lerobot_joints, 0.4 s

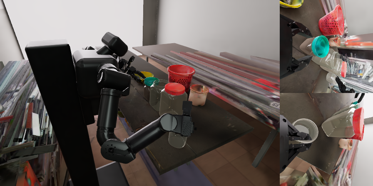R joints 20 -32 -32 -129 6 41 72, 388 -370 119, 57 44 -70, 70 -70 13, 10. L joints 33 55 31 -129 44 32 -37, 413 275 168, 59 -64 -50, -74 -68 0, 81. Camera -174 -873 762, 38 78 -50, 90 -43 1
{"right_j1.pos": 19.5, "right_j2.pos": -31.6, "right_j3.pos": -32.1, "right_j4.pos": -128.5, "right_j5.pos": 5.6, "right_j6.pos": 40.6, "right_j7.pos": 72.1, "right_grip.pos": 10, "left_j1.pos": 32.7, "left_j2.pos": 54.9, "left_j3.pos": 31.4, "left_j4.pos": -129.0, "left_j5.pos": 44.1, "left_j6.pos": 32.2, "left_j7.pos": -36.8, "left_grip.pos": 79}

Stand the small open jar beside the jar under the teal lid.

{"right_j1.pos": 18.4, "right_j2.pos": -33.4, "right_j3.pos": -34.2, "right_j4.pos": -132.1, "right_j5.pos": 4.8, "right_j6.pos": 45.9, "right_j7.pos": 74.6, "right_grip.pos": 0, "left_j1.pos": 32.7, "left_j2.pos": 54.9, "left_j3.pos": 31.4, "left_j4.pos": -129.0, "left_j5.pos": 44.1, "left_j6.pos": 32.2, "left_j7.pos": -36.8, "left_grip.pos": 78}
